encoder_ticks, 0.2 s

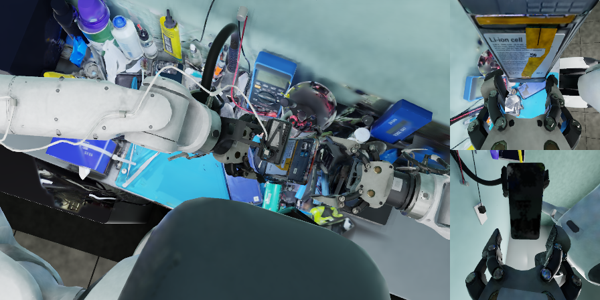R joints -6 -9 -5 -117 140 46 28, 308 -107 330, 1 100 -5, -99 0 -12, 96. L joints -6 -41 8 -124 17 -14 -31, 318 -23 250, 8 -74 -67, -99 -1 -11, 79. Camera 174 16 1004, 17 5 -98, 29 -96 0
1975,1944,1987,718,3636,2572,2370,96,1984,1586,2140,642,2245,1888,1695,79

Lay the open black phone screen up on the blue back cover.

1971,1919,1981,708,3654,2542,2350,97,1984,1586,2140,642,2245,1888,1696,55
